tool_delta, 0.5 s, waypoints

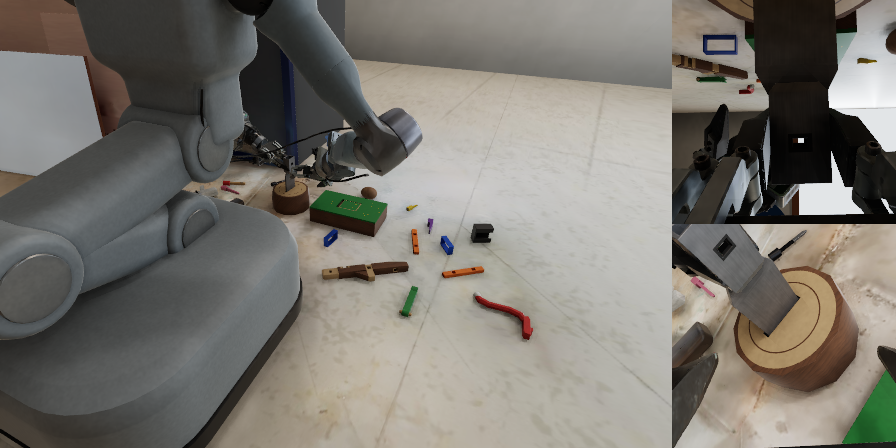R -108 632 1196, -47 64 61, 88 41 25, 101. L -159 600 1252, 77 45 -45, 50 2 87, 33. Camera 755, 0 56 83, 100 0 0

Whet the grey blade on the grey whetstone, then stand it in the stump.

R500500500500500500500 L512499507500500500467
